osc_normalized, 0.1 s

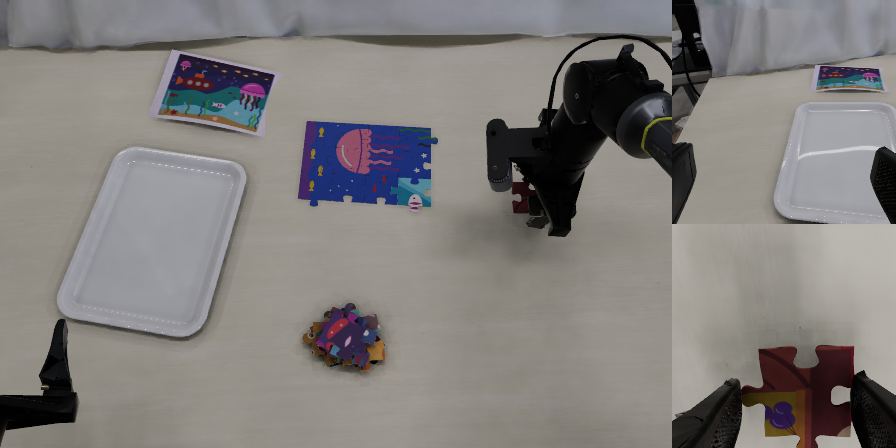R 411 -251 62, 4 1 -100, 100 -7 3, 56. L 181 312 196, 97 7 -23, 3 -98 -18, 100. Camera 4 -1 754, 47 0 -88, 1 -100 0

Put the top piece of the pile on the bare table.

[0.044, -0.049, -0.054, 0.002, -0.010, 0.012, -0.01, 0.000, 0.000, 0.000, 0.000, 0.000, 0.000, -1.00]
